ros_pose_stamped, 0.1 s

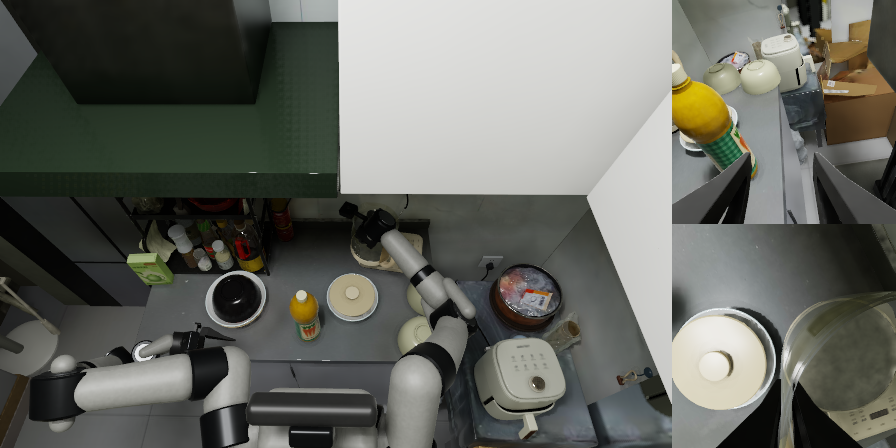R 561 -98 225, 16 30 -94, 86 -51 -1, 7. L 206 243 280, 0 -96 -29, -98 6 -20, 39. Camera -108 -43 1290, 56 2 -83, 1 -100 -2
right_pose: {position: {x: 0.5611, y: -0.0976, z: 0.2253}, orientation: {x: -0.857, y: -0.486, z: -0.146, w: 0.091}}
right_gripper: {position: 0.0067}
left_pose: {position: {x: 0.2064, y: 0.2431, z: 0.2799}, orientation: {x: 0.507, y: -0.622, z: 0.463, w: 0.375}}
left_gripper: {position: 0.0391}

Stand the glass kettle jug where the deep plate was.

right_pose: {position: {x: 0.5609, y: -0.0965, z: 0.2389}, orientation: {x: -0.857, y: -0.487, z: -0.145, w: 0.091}}
right_gripper: {position: 0.0000}
left_pose: {position: {x: 0.2065, y: 0.2430, z: 0.2800}, orientation: {x: 0.507, y: -0.622, z: 0.463, w: 0.376}}
left_gripper: {position: 0.0408}
